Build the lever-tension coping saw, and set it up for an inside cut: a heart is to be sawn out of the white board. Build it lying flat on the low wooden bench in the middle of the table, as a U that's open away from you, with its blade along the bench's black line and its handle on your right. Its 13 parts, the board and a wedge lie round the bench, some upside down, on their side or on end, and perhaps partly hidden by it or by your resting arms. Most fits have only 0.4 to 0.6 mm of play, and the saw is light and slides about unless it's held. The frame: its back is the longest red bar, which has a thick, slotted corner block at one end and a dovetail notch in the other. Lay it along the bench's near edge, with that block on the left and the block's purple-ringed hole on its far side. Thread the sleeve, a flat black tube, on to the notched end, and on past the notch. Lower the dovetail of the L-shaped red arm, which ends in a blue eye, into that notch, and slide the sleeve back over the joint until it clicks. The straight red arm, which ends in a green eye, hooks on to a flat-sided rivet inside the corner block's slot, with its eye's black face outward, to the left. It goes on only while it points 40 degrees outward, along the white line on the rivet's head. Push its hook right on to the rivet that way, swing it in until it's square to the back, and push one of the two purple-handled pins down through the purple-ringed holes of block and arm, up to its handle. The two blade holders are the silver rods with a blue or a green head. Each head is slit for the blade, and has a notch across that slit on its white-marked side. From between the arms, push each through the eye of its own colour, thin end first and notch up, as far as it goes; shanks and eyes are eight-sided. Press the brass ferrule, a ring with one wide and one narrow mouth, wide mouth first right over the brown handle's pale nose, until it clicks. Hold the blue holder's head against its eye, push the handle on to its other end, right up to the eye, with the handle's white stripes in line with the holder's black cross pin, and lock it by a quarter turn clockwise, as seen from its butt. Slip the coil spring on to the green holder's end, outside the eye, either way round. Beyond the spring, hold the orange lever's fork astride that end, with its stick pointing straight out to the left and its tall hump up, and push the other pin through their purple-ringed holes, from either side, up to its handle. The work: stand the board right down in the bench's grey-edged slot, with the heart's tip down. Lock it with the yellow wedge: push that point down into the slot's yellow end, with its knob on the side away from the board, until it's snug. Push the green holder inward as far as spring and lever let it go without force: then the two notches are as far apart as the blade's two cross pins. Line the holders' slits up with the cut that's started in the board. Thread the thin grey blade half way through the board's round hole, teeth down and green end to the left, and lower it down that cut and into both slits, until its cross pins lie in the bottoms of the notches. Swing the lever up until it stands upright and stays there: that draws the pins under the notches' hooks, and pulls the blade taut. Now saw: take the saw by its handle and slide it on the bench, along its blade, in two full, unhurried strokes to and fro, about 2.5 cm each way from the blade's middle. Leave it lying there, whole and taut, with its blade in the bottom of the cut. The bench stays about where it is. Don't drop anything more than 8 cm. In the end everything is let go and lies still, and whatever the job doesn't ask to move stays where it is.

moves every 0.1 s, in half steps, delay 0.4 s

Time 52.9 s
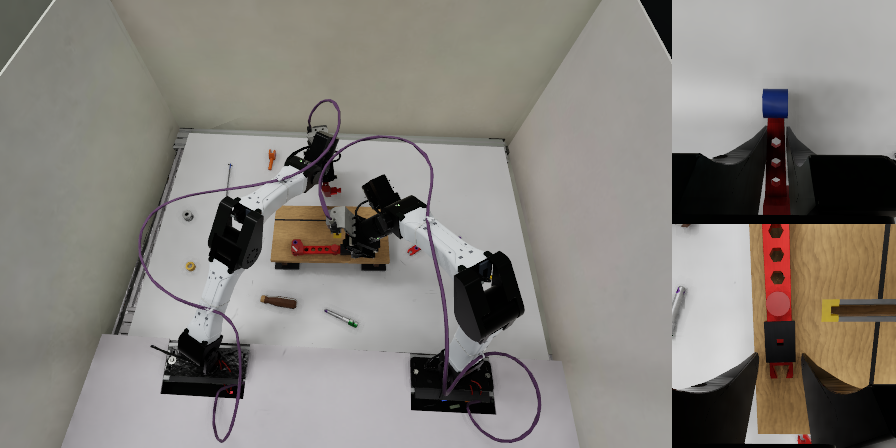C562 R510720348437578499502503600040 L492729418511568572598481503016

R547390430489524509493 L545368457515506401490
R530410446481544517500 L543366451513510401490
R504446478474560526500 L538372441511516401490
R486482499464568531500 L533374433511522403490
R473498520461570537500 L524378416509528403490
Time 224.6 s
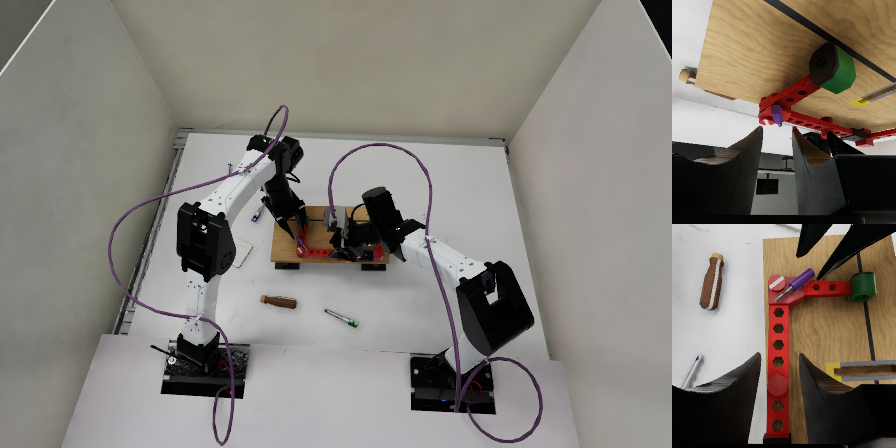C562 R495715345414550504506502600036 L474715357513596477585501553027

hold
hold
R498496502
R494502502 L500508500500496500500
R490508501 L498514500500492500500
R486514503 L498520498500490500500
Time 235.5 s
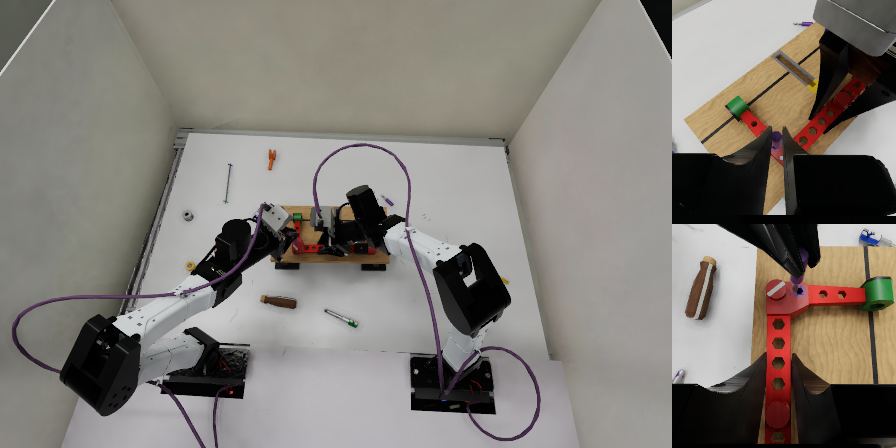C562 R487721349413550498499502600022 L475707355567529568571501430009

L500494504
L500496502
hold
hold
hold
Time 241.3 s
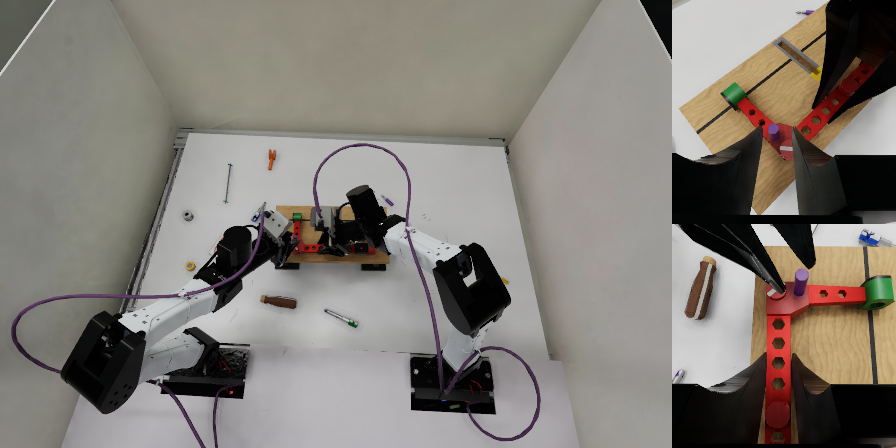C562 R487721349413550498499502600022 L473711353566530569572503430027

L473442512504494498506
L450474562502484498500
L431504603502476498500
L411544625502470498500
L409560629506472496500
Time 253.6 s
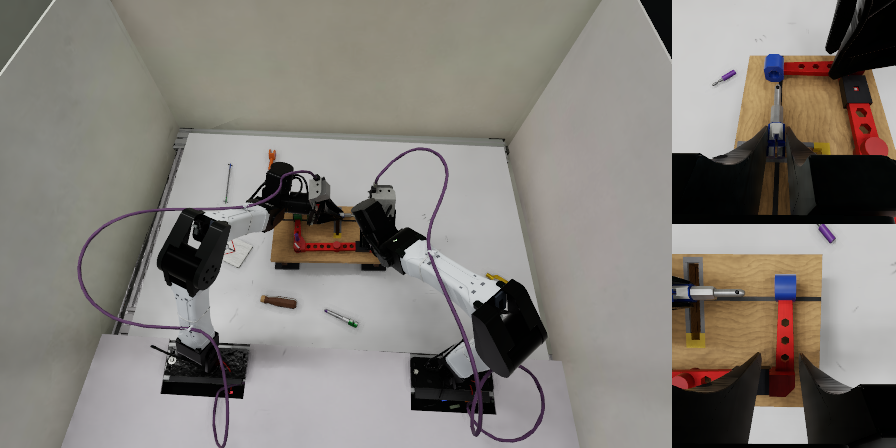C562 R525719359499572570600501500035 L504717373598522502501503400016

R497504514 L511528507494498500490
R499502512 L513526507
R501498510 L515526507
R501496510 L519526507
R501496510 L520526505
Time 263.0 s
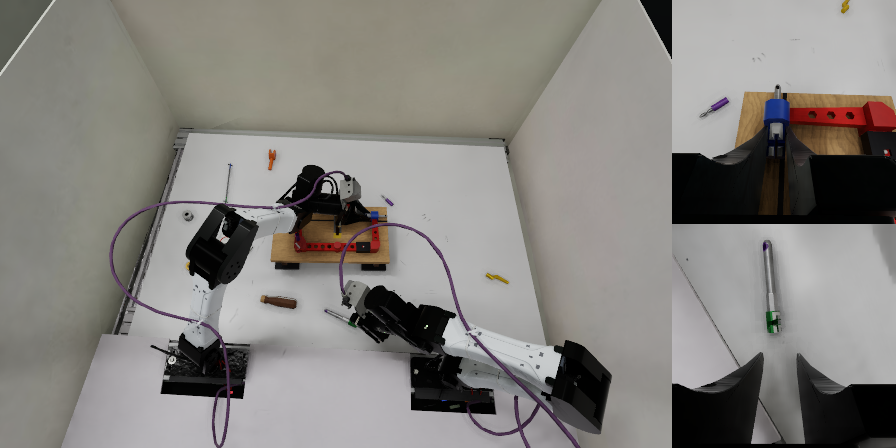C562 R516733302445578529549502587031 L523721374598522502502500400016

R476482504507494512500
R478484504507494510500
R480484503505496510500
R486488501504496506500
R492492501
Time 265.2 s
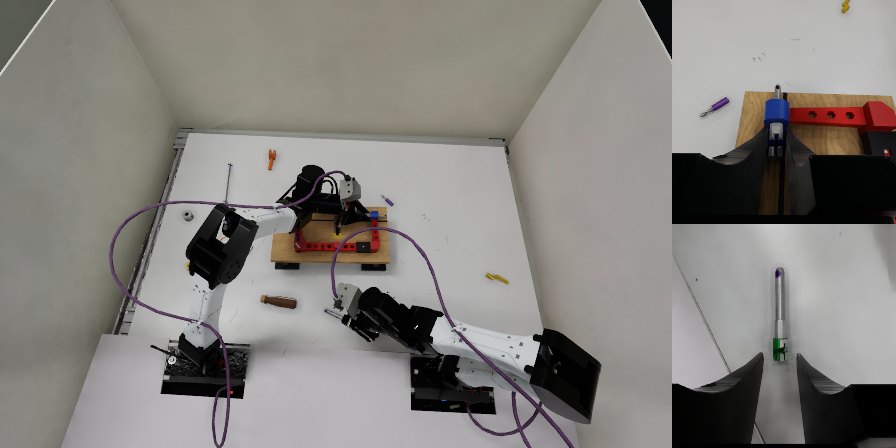C562 R510736304439574528543501590031 L523721374598522502502500400016

R498518498
R498518498
R500518500
R500518500
R500518498
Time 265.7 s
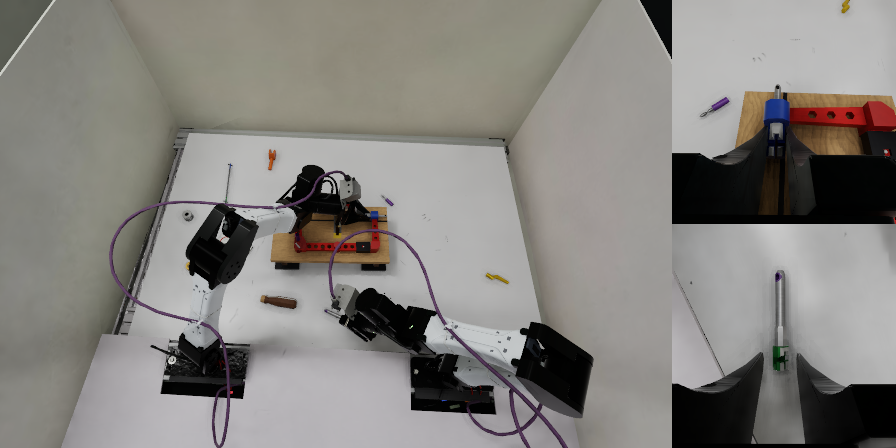C562 R508739304438573528543501590031 L523721374598522502502500400016

R502514498
R504512498
R504510498
R506510498
R506510496
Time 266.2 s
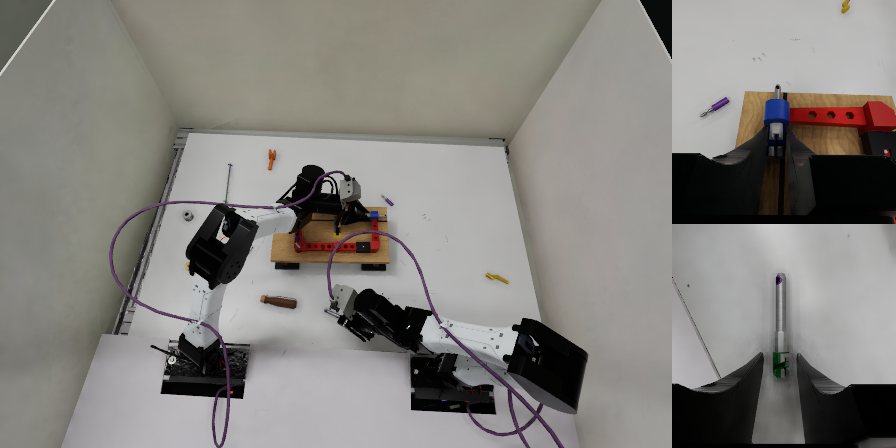C562 R508740305438573528543501590031 L523721374598522502502500400016

R506510496
R504508498500498498476
R502504498500498500476
R500502500500498500483
R500500500500500500492
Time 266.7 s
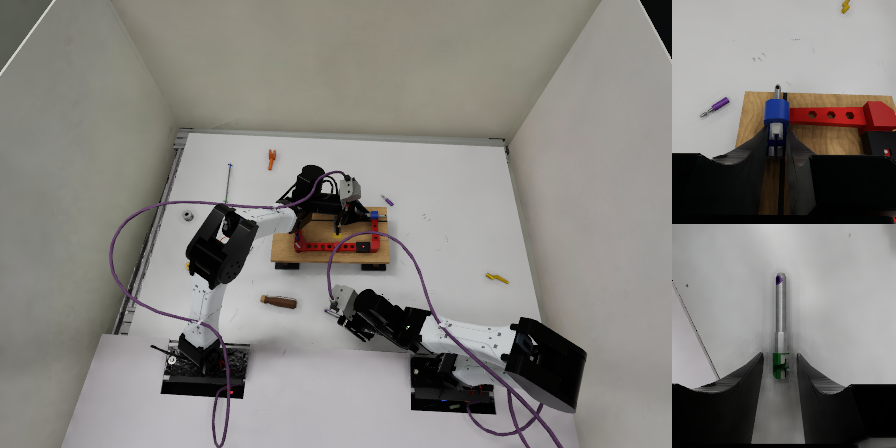C562 R508741304438573528543501590031 L523721374598522502502500400016

R502500500500500500492
R502500500500500500492
hold
hold
hold
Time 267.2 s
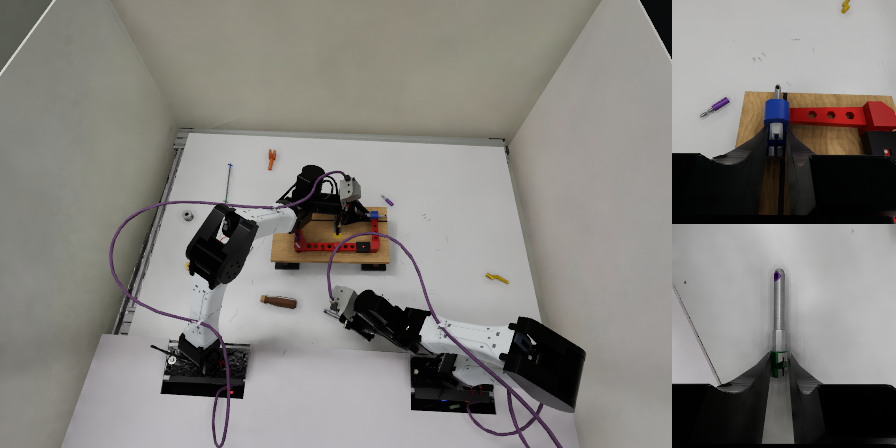C562 R508741304438573528542501591016 L523721374598522502502500400016

hold
R500496500 L500500500500500500514
R498492500 L502498500
R498486500 L502498500500500500512
R498480500
R498474500 L494488500
R496466502 L484478499
R492456505 L472464500
R488448507 L462452499
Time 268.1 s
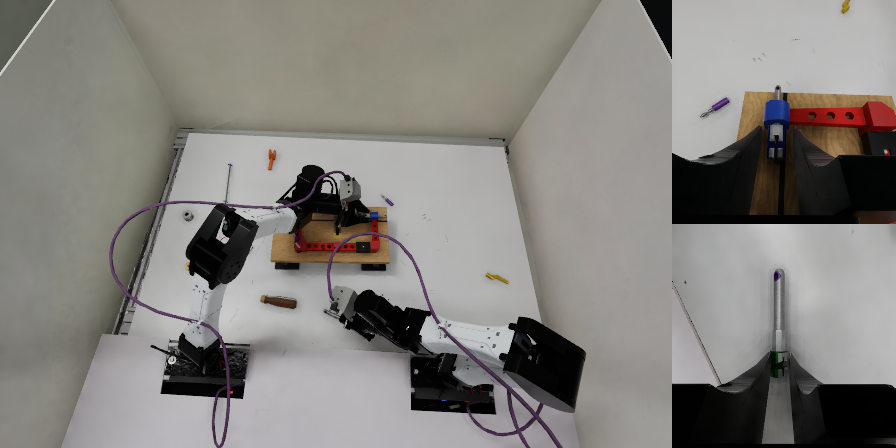C562 R508741304438573528542501591016 L523721374598522502502500400028

R483434509 L458426497
R483428509 L458406495
R485414511504500504490 L454382495504502504488
R487404511 L452366499503502508488
R475386548518488501490 L413400512505500518491
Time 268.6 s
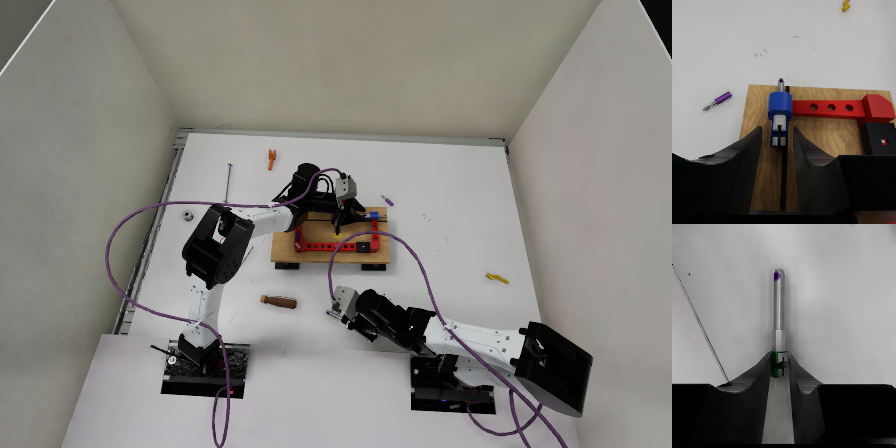C562 R509738303439574527542501591016 L519718376598522503503499400028

R466376585530480500490 L375440521506498526500
R457386625546470495490 L338496508502498530500
R457406651554466492490 L325532495496500534500
R461424659559460488490 L327532466494506529500
R462426667563458489490 L336512446496512524500
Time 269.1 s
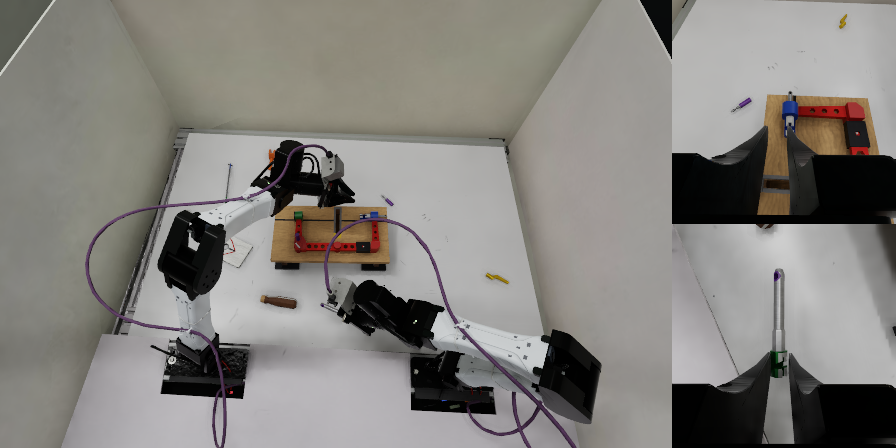C562 R506724306436572528539498592016 L510700379597524505505503400017

R465414677570458493490 L355512430497514514500
R467404683576458495490 L374518425500516506500
R477410686578460494490 L429538431500516500500
R485418688580462492490 L473558438496514498500
R489452653566470493490 L511550451496512496500
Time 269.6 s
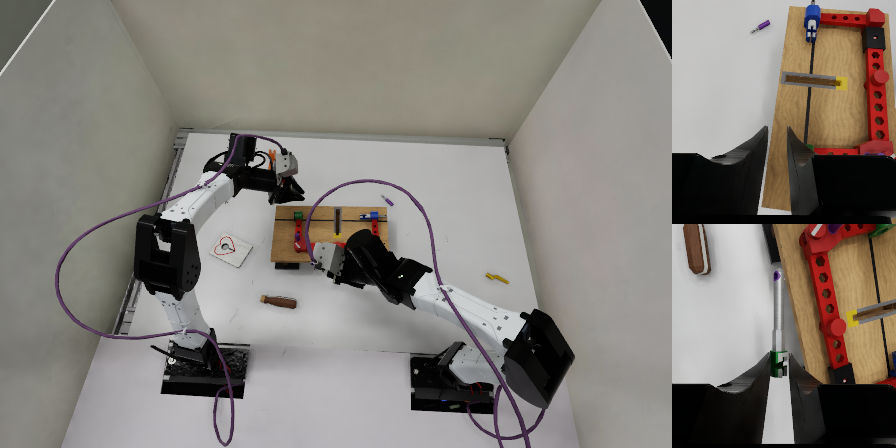C562 R501713334436568535522472593016 L475707382590542510510502401017

R488478617554476496490 L526532468498510494500
R485498569538482499490 L531514484504510494500
R483506541528488504490 L533508490504508494500
R486512523519492507490 L531508488500506494500
R491522513512496505490 L529510486496506494500
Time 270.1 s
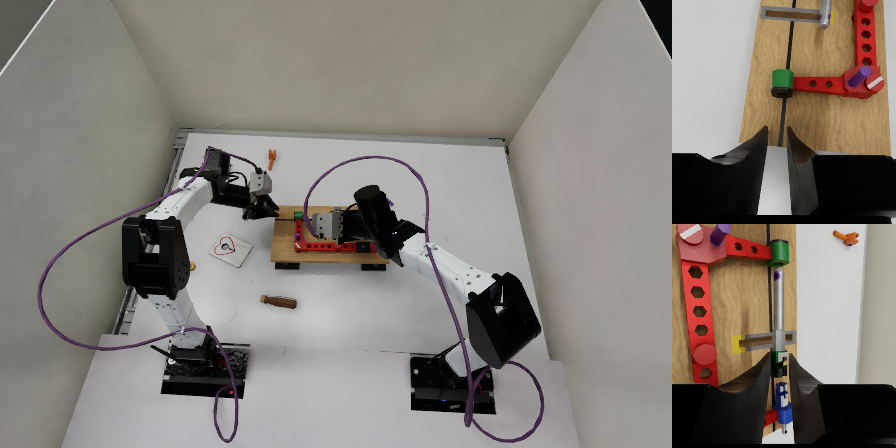C562 R501710367433559546500438579016 L461717374589545507507501400017

R493520515508498505490 L525508486494504494500
R493514515508498505490 L523508486492504495500
R493508515506500506490 L519508483490502497500
R493508513506500506490 L519508481490504497500
R495506512504500506490 L517506481490504497500
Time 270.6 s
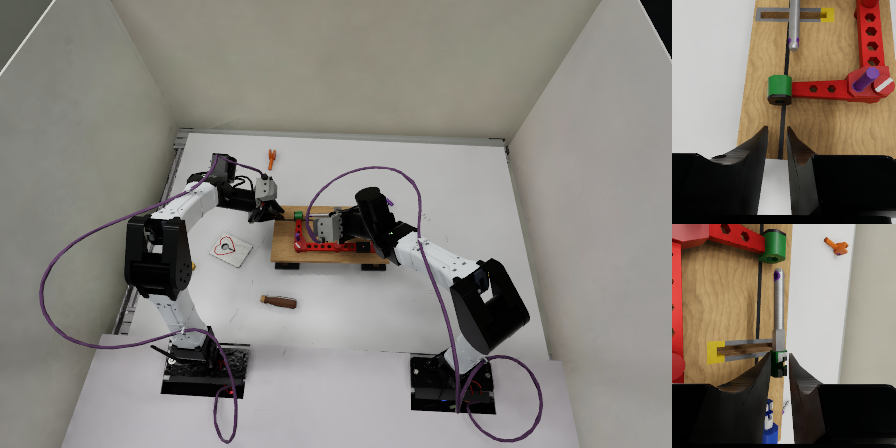C562 R500716370431555547495432573016 L464719375589544507505507400017

R497506512504500506490 L515506481490504497500
R497502512504500504490 L513506481490504497500
R497496510504500504490 L513506481488504497500
R497492510 L511506481488502497500
R497492510 L509506483490502497500
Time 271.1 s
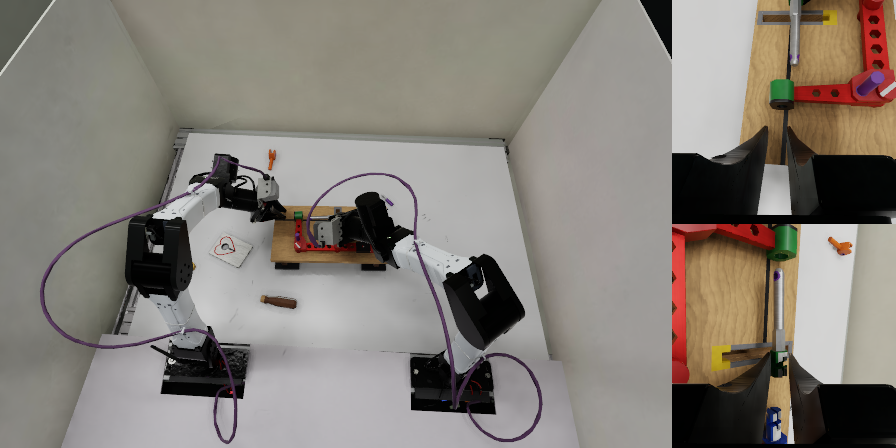C562 R499719370431554547495431572016 L465720375589544508505507400017

R499494510 L505506486490500499500
R499494510 L501504490494500498500
R499494508 L500502494
R498494506
R500494506
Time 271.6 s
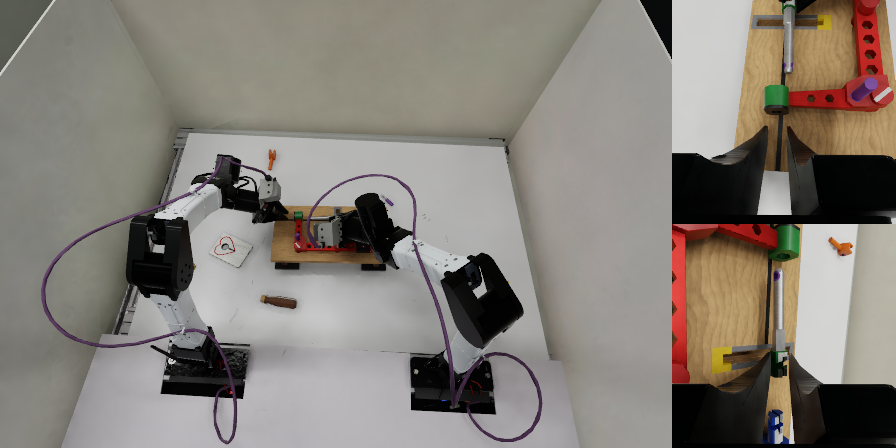C562 R499719370430553548495430571016 L466720374590543506504505400017

R500496506
R500496504
R500496504
R498496502
R498496502
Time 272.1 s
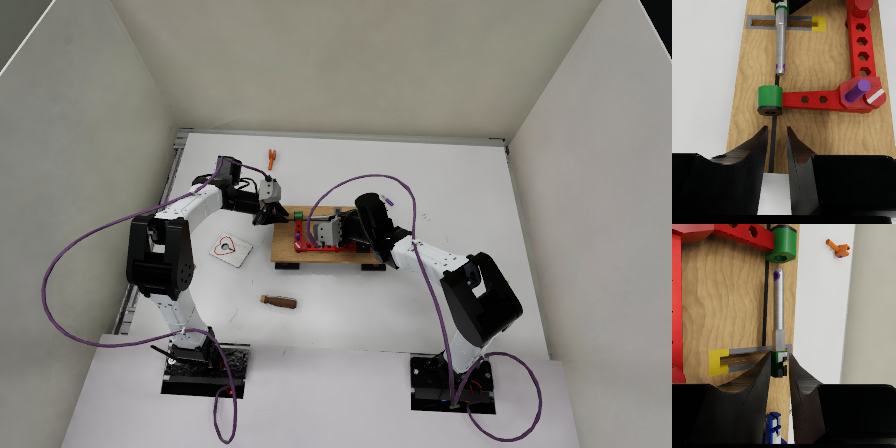C562 R499719371430552548496429571016 L467720372590543504504502400017

R498496502
R498496502
R498496502
R498496502
R498496502
R496500504 L504502506
R495504508498500502490 L509502509500502500500
R493506511 L513506513
R491506511 L515506517498502498500
R489502511498500504490 L519496517
R487500511 L521486519
R485496509 L517486517506500500500
R484494505 L513486519508500499500
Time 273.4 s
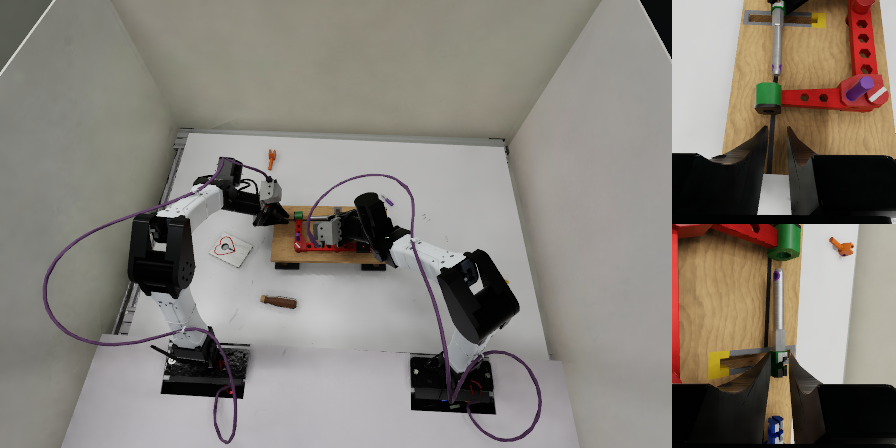C562 R498722372430553547495430572016 L467723372590543503503499400017

R486492501 L507486520508498499500
R490492501 L505486520508498499500
R494492502 L505488518508498501500
R494494500 L503488516508500501500
R494494500 L503488514508500501500
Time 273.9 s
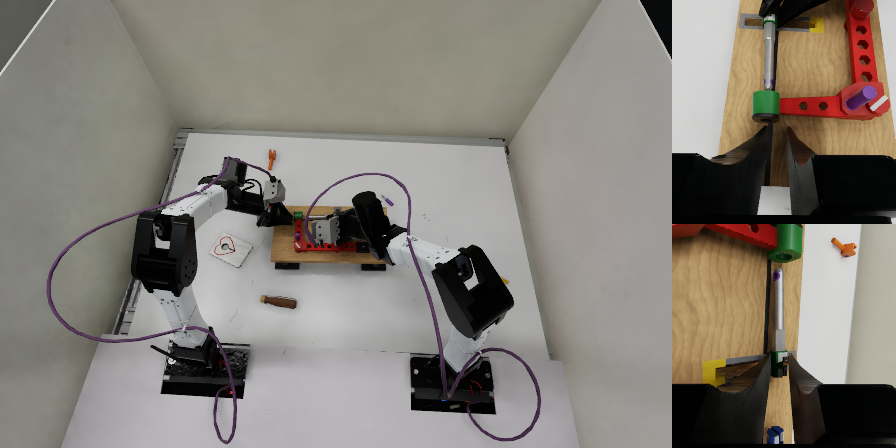C562 R497723373430553547495431572016 L469723372591542502503498400017

R494494500 L503490512506500502500
R494494500 L501492512
R496494500 L501494508
R496498498 L498498504
hold
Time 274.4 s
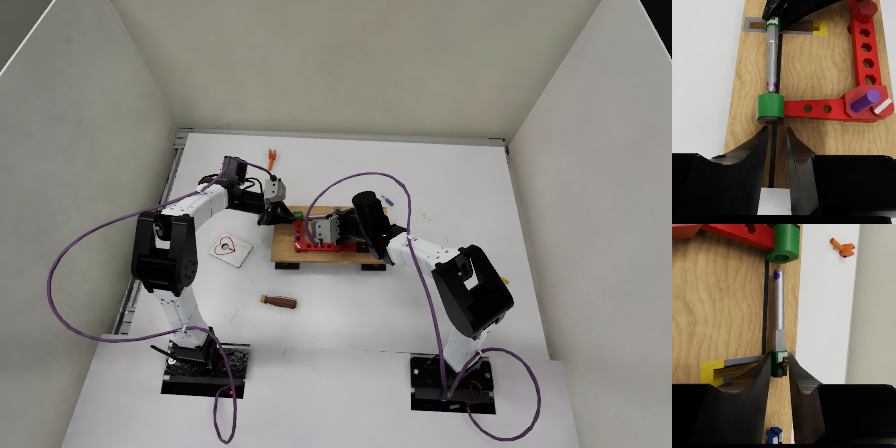C562 R497722374429553547496431572016 L470722373591542503503499400017

L498504500
L498504500
hold
hold
hold
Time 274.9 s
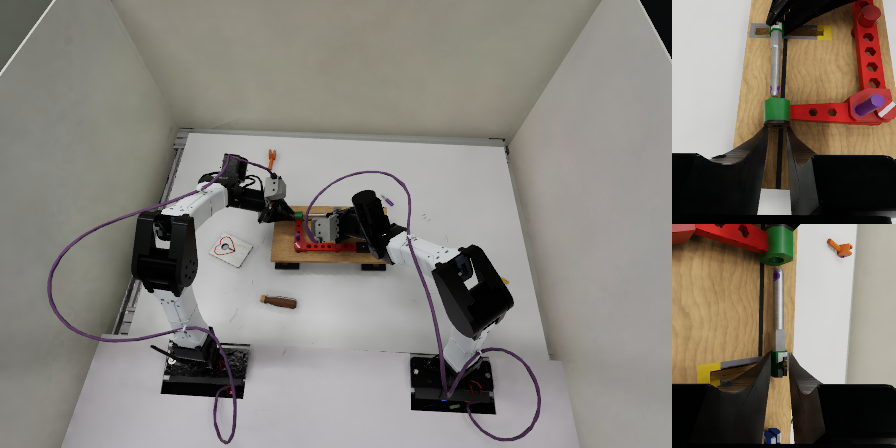C562 R497722374429552548498431572016 L470721374591542503503501400017

hold
R498500500
R494498498504500498490 L502500498500502498500
R490498499
R486498499
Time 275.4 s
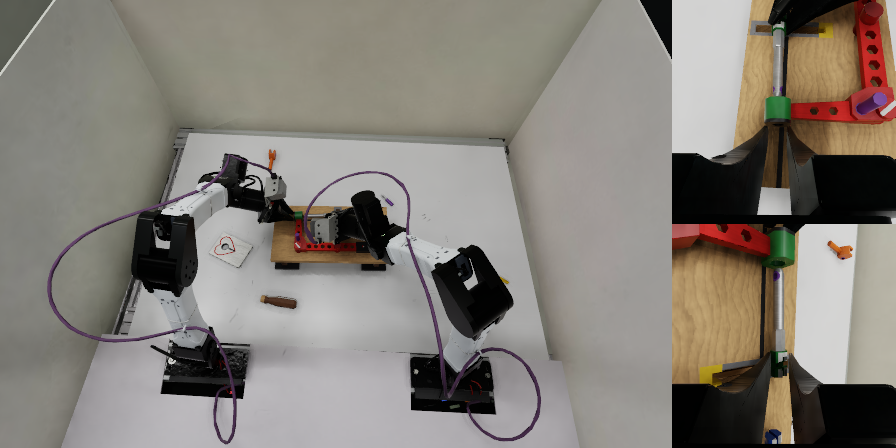C562 R496722373429552547497431572016 L470721374590542504503501400017

R486500501
R486500505
R486498503
R486498503
R486498501
R486500503
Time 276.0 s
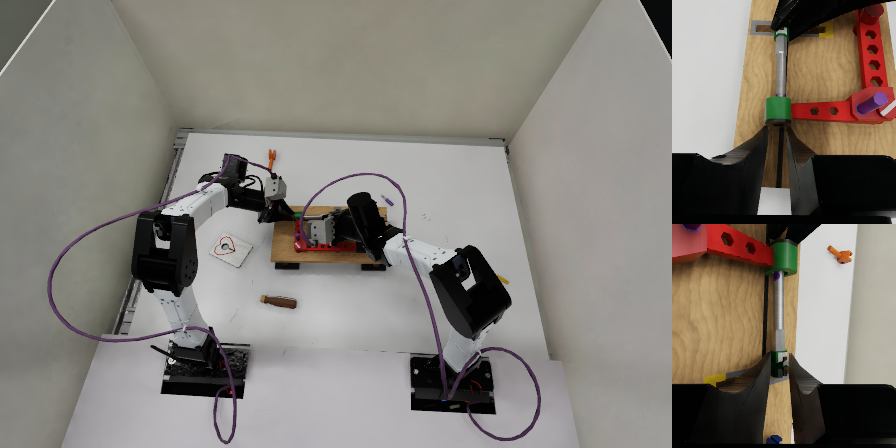C562 R493722373429552548496430571016 L470721374590542504503501400017

R486502503
R486502503
R486500503
R486500503
R484500501
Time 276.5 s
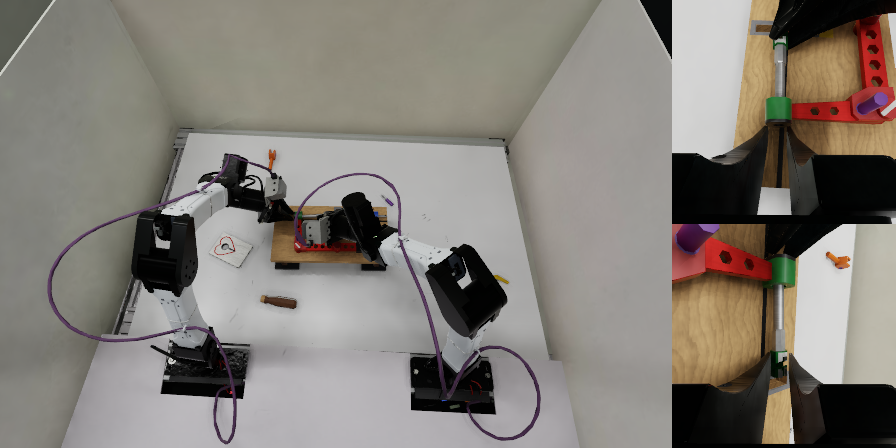C562 R491721373429552548496429571016 L470721374590543503503501400017

R484502501
R482500501
R482500501
R488500503
R490500501
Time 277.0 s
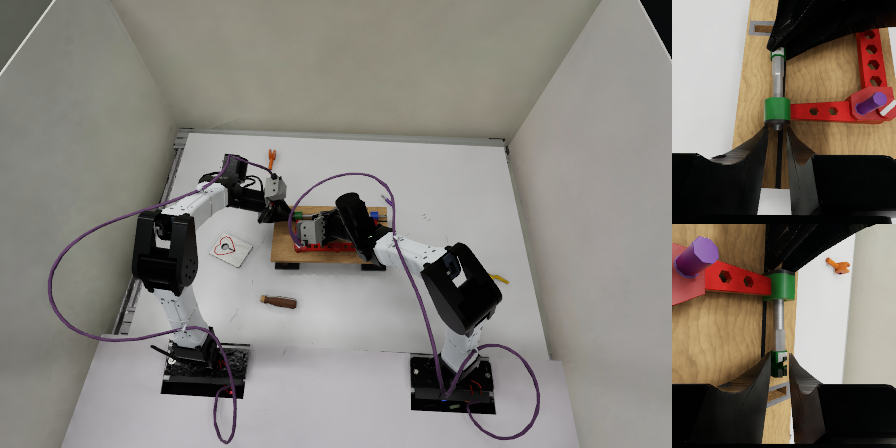C562 R487721373429552548496429571016 L470721374591542503503501400017

R488500503
R490500503
R494502500
hold
hold
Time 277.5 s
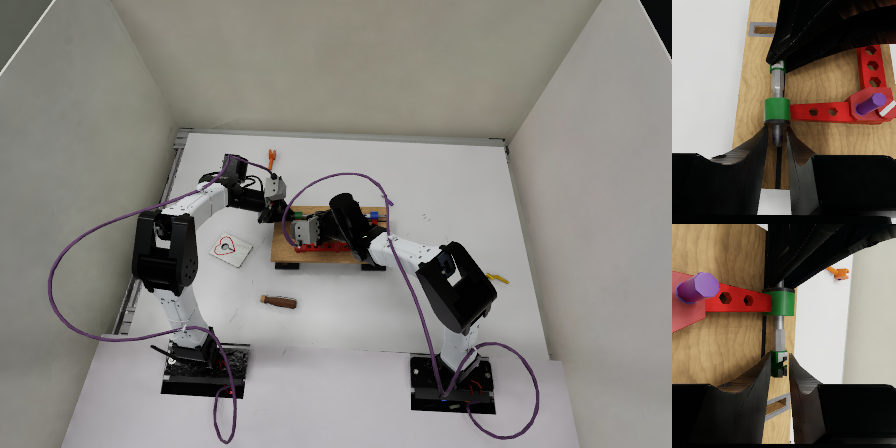C562 R484721373429551548496429570016 L470721374591542503503501400017

hold
hold
hold
hold
hold
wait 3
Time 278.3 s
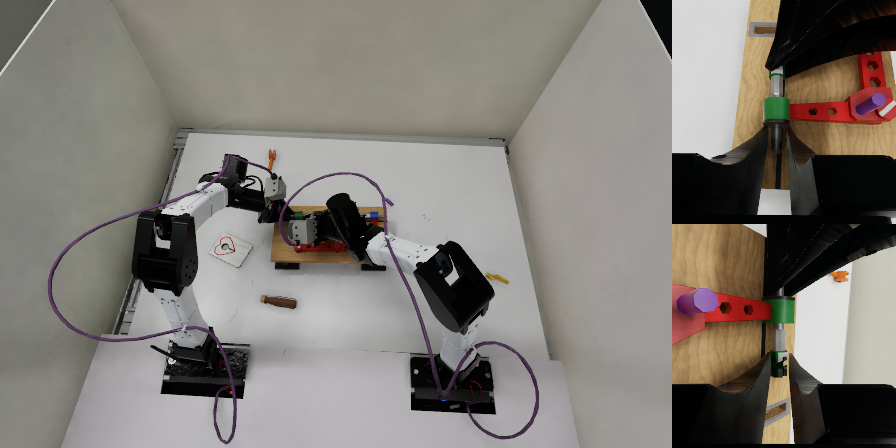C562 R483721373429551548496429571016 L470721374591542503503501400017

R498502500500500504490
R494502498498500506490
R492502499500500506490
R490502499
R488500501
R486500501
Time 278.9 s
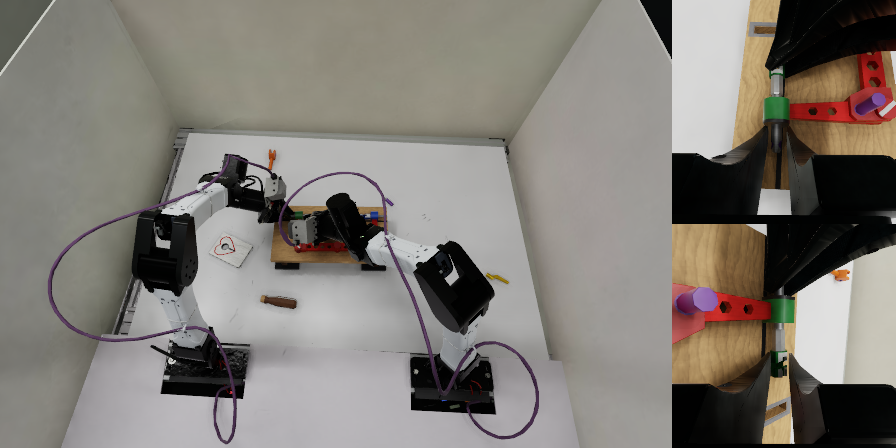C562 R483722373429552548497430571016 L470721374591542503503501400017

R484500501
R482500501
R480498501
R478498502
R476498502
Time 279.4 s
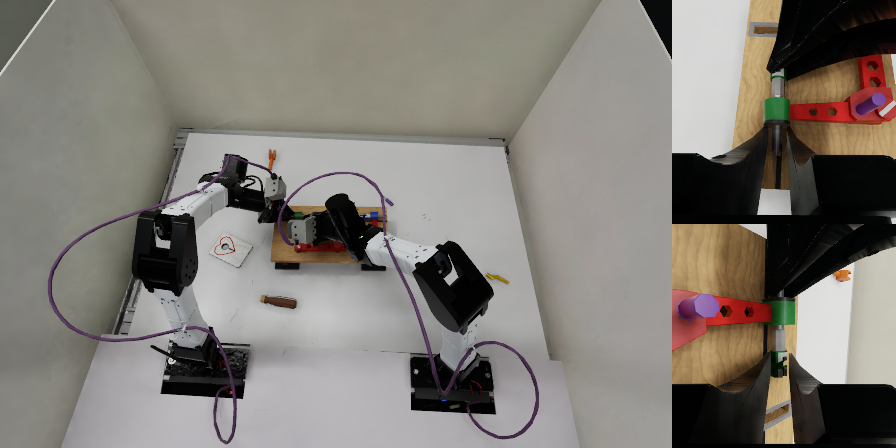C562 R482722373429552548498430572016 L470721374591542503503501400017

R476498502
R476498502
R478498502
R484498501
R488500501
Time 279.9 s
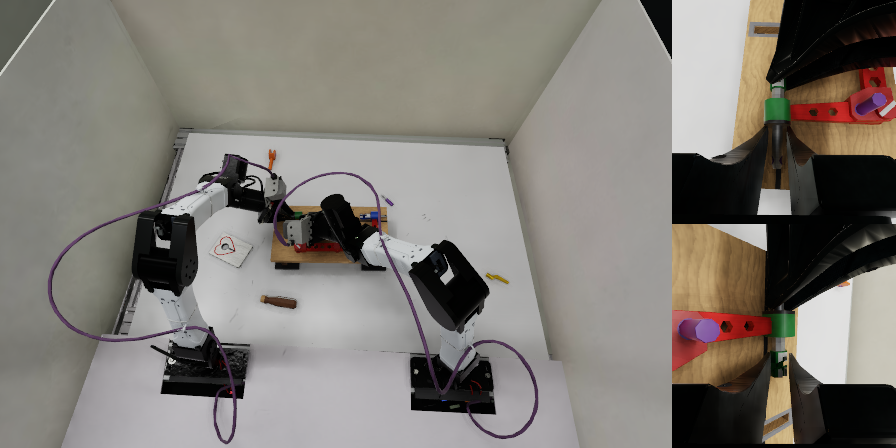C562 R479722373429551548498430571016 L470721374591542503503501400017

R494500500
R496500502
R496500502
R496500500
R496500502
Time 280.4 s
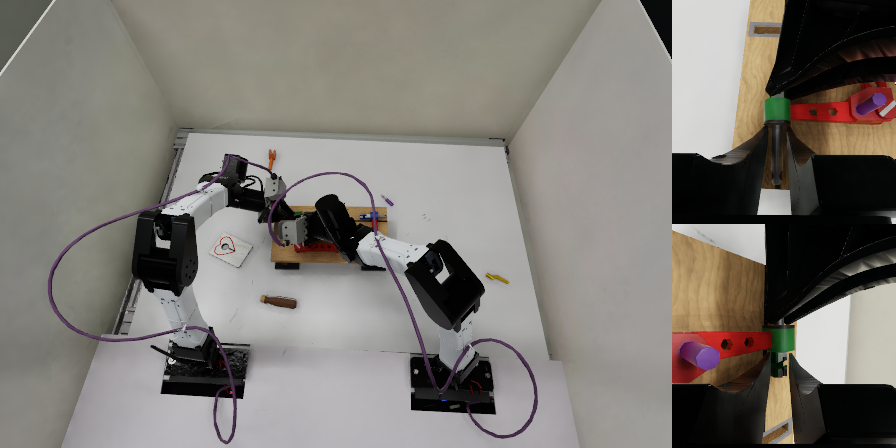C562 R476722373428551548498430571016 L470721374591542503503501400017

R496498502
R496498502
R496498500
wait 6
R500500500500500500514 L496494500
R502500502 L494488500
R502500502500500500507 L488480499
R506504500 L484474497
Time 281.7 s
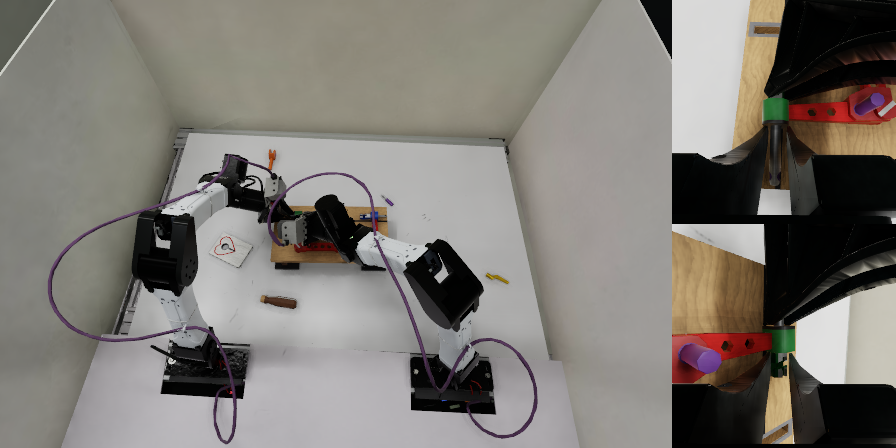C562 R476722373429550549498429571016 L470721374591542503503501400017

R513496491 L472474498496496504525
R519488483 L460472499492492507525
R528478470 L434486497479476518519
R537466457 L413500494466464529500
R550448440 L395512490457452539500
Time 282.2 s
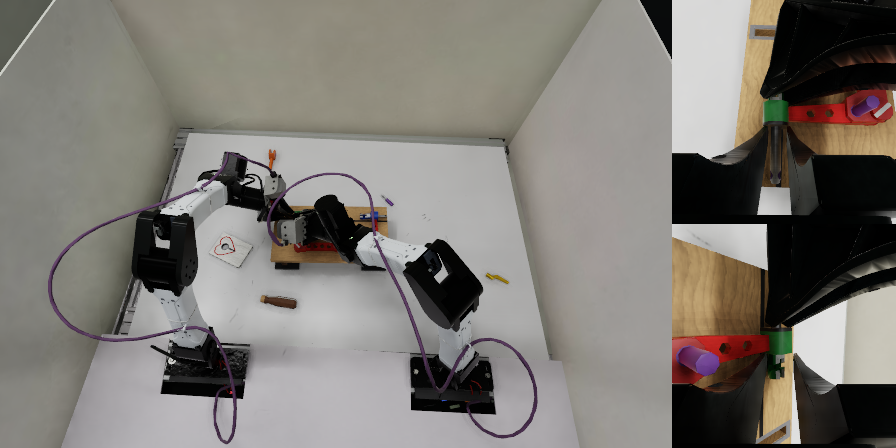C562 R476721373428549549499429570024 L470719374591542502502500400020

R559436432 L387512486451446544500
R558420438492502495519 L384506480451442546500
R552410444487502491519 L384504476451438546500
R521438436467504488515 L383502468451436546500
R493460424451506485500 L381502464453434545500
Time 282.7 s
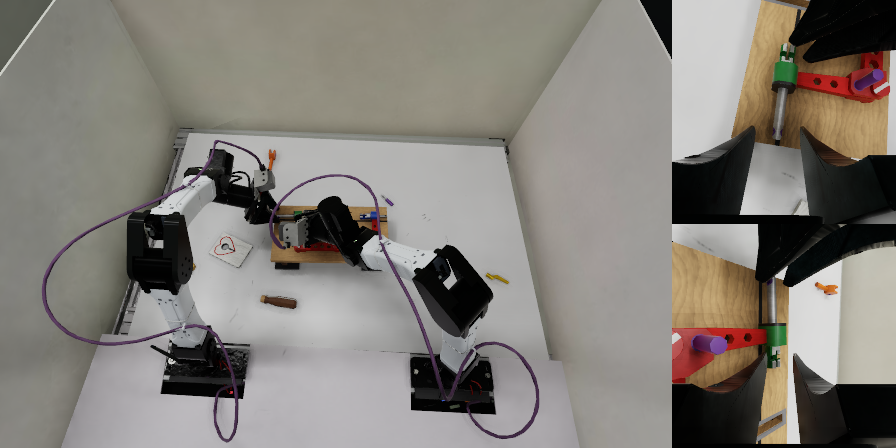C562 R477715369426546549500427568024 L458720375586551508518485403042

R465512398431510483500 L381504460453432545500
R457564375414514478500 L381504456453430545500
R464614360402522469500 L384508450455430543500
R475638351397526459500 L384510444455428543500
R493632344400534453500 L385512438457428545500
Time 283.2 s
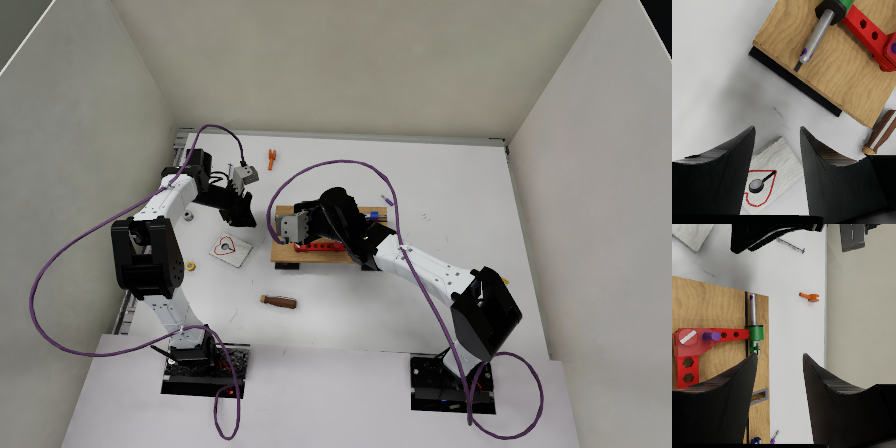C562 R474692359424547544502433574043 L438723371565574517557467425042

R500610338408538452500 L387516432457426545500
R514610363427538455500 L390520424457426545500
R526622388441534458500 L392520420457424545500
R543622435459528465500 L394516415459424545500
R548612470474522472500 L395512413461422547500
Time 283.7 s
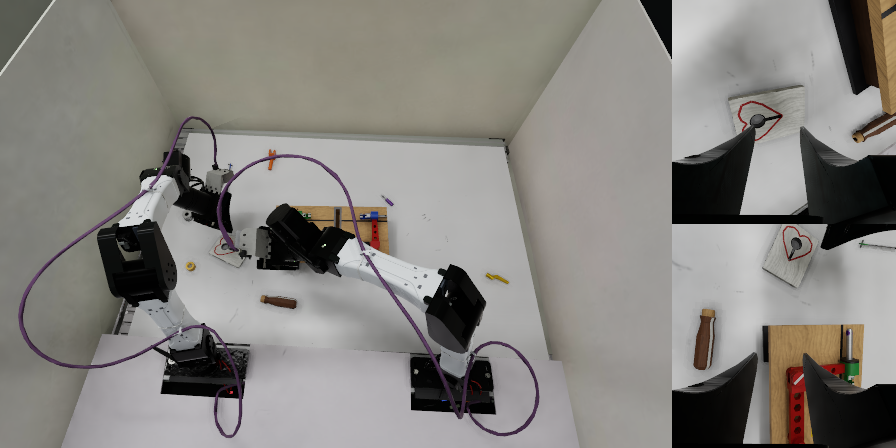C562 R458707332434573518503478598043 L420725365541589518587467463042

R549600488484514477500 L402510415465426547500
R536588497493510484500 L408512416467430546500
R528564500495506488500 L433520435477450536500
R528544500497504488500 L454528449484468527500
R530528500497504488500 L471520466489482521500
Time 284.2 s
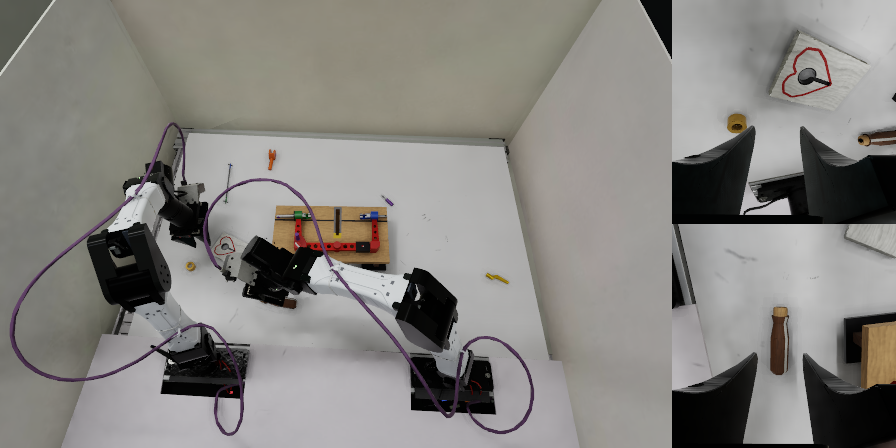C562 R457722318445583507513500599043 L405729355519598509598481504042

R532524500497504488500 L476510480495490516500
R536526497497504486500 L477502488499492516500
R536526495495502486500 L479500487499494514500
R536524495495502486500 L479500485497494514500
R530518498495502488500 L481500483497496512500
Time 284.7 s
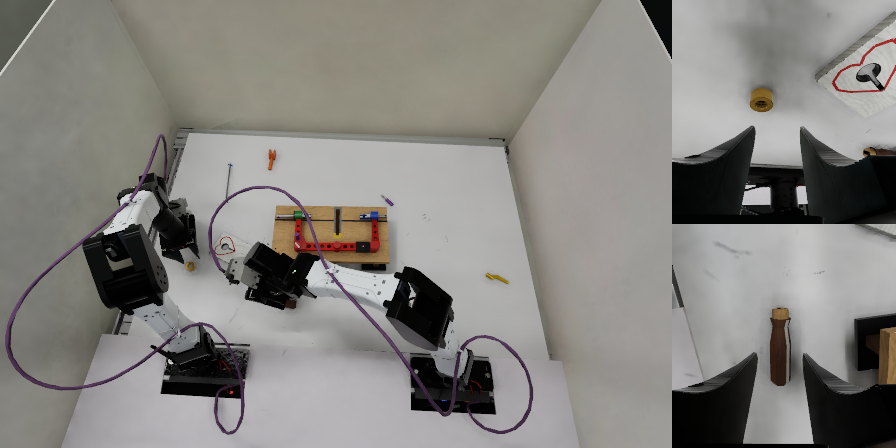C562 R457728319446584508515501599043 L398733347506600500596494528042

R524510498497502490500 L483498485497496512500
R516504499498500494500 L485496489499496508500
R510502499 L490494497500498506500
R506500500 L494496498
hold
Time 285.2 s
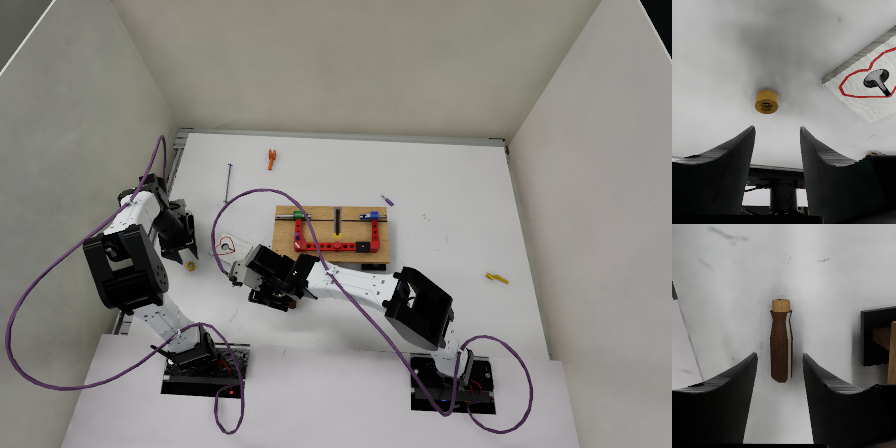C562 R459731318449586507516501599043 L397734347503600499596497530042

R498496502
R498494502
R496494502
R496494504
R496494504
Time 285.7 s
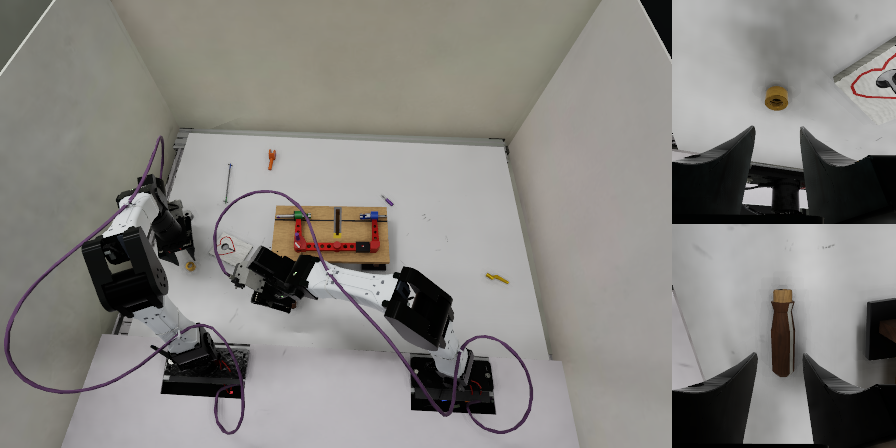C562 R461732317452587506516502599043 L395733346499600499595501531042

R496494502
R496494502
R496494500
R496494500
R496502500 L500510500
R494512502 L498518500
R492520505 L496528500
R488528505 L494536502
R488538505 L494540502
R488546505 L494542502
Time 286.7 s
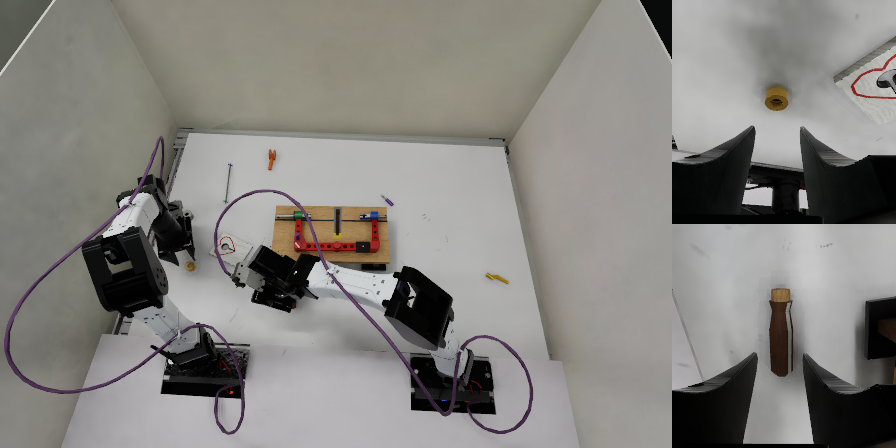C562 R462732317452587506516502599043 L395734345499600499595501531042

R490548503 L496538502
R492548501 L496536502
R492544501 L496532502
R492542501 L496532500
R492542501 L498532500
